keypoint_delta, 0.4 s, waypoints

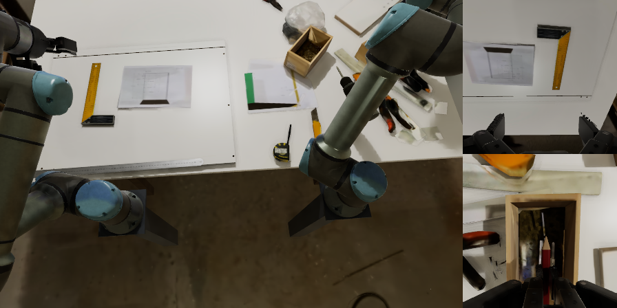R 654 989 909, 0 100 0, -59 0 80, 10. L -479 686 565, -3 88 48, -100 0 -6, 88. Camera 1115, 0 93 36, 100 0 0

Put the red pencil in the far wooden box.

R505506502493501507505501491
